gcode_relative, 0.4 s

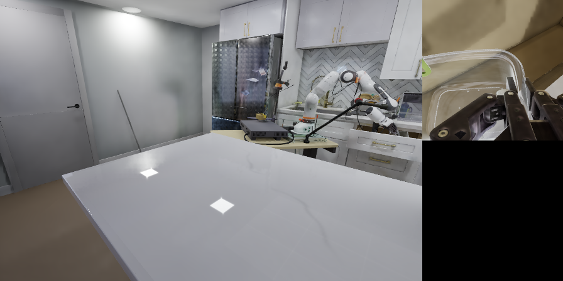R 612 -378 -83, 78 -21 -59, 58 58 57, 13. Camera -1255 -1826 404, 13 94 -31, 99 -14 0

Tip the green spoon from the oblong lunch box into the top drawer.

G91 G1 X2.1 Y-3.9 Z30.0 A5.3 B0.1 C3.1 S0.0
